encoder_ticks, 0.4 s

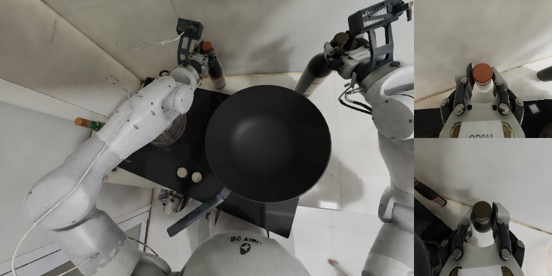R joints -30 -51 61 -98 -38 13 68, 622 -216 297, 88 28 -38, 31 -95 0, 33. L joints 152 63 -137 -79 -39 13 -3, 693 122 248, 86 -31 -41, -34 -94 0, 38. Camera 302 -1 733, 17 24 -96, 4 -97 -23
1703,1470,2740,936,1613,2198,2820,33,3774,2764,489,1152,1600,2197,2016,38

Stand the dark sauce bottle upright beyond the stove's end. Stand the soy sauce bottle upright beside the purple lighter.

1685,1514,2779,947,1650,2149,2810,0,3716,2751,474,1155,1595,2190,1951,0
